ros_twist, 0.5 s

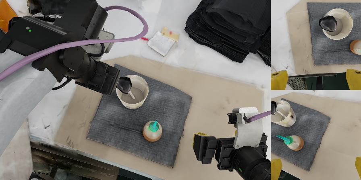R 256 -191 263, 58 33 -75, 36 -92 -14, 94. L 303 141 306, 30 3 -95, -8 -100 -5, 75. Camera 101 -26 777, 38 11 -92, 28 -96 0

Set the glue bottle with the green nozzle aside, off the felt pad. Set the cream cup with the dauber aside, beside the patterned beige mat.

right_twist: {linear: {x: -0.015, y: 0.037, z: -0.114}, angular: {x: 0.15, y: -0.25, z: 0.41}}
right_gripper: {position: 0.094}
left_twist: {linear: {x: 0.035, y: -0.077, z: -0.091}, angular: {x: 0.06, y: 0.18, z: -0.06}}
left_gripper: {position: 0.064}
